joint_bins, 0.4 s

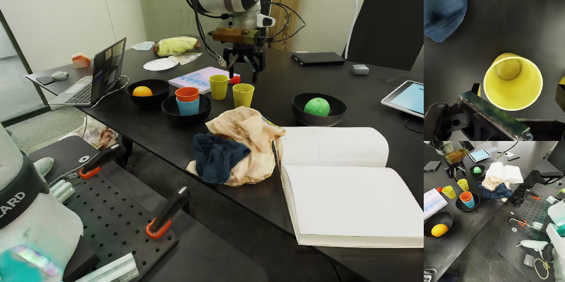R joints 4 48 7 -87 -10 134 8, 698 114 114, 1 -3 -100, -13 99 -3, 88. Camera 47 -307 419, 60 53 -60, 65 -76 -2

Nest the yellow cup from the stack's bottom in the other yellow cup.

128 128 128 127 128 129 129 255
